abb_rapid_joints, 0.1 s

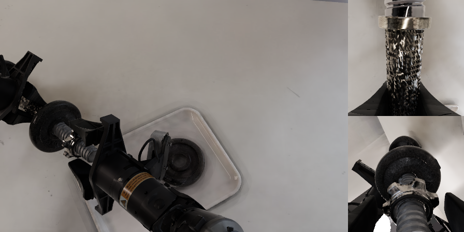R joints 48 119 -61 0 -40 119, 317 157 110, 54 79 -29, -56 8 -83, 68. L joints 6 112 -73 -35 53 -30, 396 261 63, 16 -42 -90, 82 -45 35, 23. Camera 92 -18 647, 48 5 -88, 11 -99 0
T_ROB_R: MoveAbsJ [47.9,119.4,-60.9,0.2,-39.8,119.2], vmax, fine, tool0;
T_ROB_R: g_MoveTo 68.4;
T_ROB_L: MoveAbsJ [5.9,111.9,-72.7,-34.8,53.3,-29.6], vmax, fine, tool0;
T_ROB_L: g_MoveTo 22.7;

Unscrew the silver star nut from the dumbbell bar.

T_ROB_R: MoveAbsJ [48.0,119.4,-60.4,0.7,-40.8,107.9], vmax, fine, tool0;
T_ROB_R: g_MoveTo 36.0;
T_ROB_L: g_MoveTo 0.0;
